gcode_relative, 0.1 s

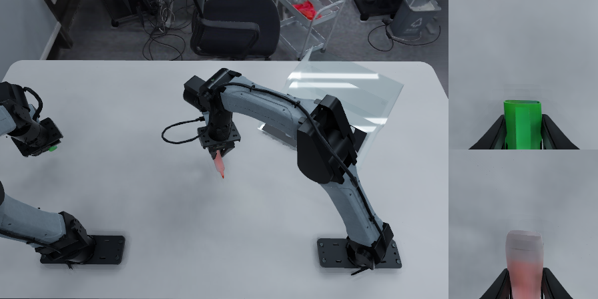R 256 15 64, -18 8 -98, 32 -94 -13, 24. L 284 507 57, 26 23 -94, 64 -77 -2, 25. Camera -91 -9 733, 47 0 -88, 1 -100 0

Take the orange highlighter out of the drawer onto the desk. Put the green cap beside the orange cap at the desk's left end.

T1 G91 G1 X-1.5 Y13.4 Z-5.9 A0.1 B-0.2 C-1.5 S9.5
T2 G91 G1 X2.2 Y15.3 Z-1.6 A0.1 B0.2 C1.7 S11.7
